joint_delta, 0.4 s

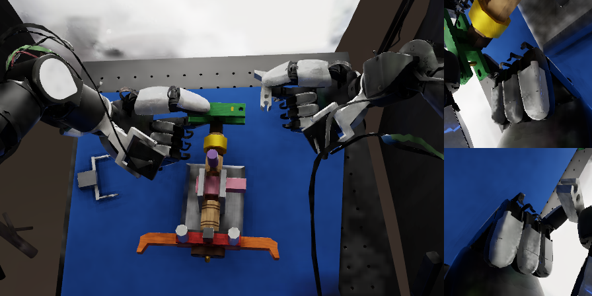R joints -19 -87 116 31 -50 34, 584 -63 95, 69 72 -1, -4 5 100, 11, tips 47 92 64, 49 54 69, 27 75 4, 40 74 -11, 54 71 -26. L joints 18 -84 110 144 -61 146, 528 38 104, 60 -80 2, 1 -2 -100, 25, tips 30 -100 71, 28 -51 74, 13 -73 13, 26 -76 -3, 41 -77 -15. Camera 174 17 684, 46 -1 -89, -2 -100 0

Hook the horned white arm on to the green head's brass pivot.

R500500500500500500489t500500500i500500500 L513497503493508507475t500500500m500500500
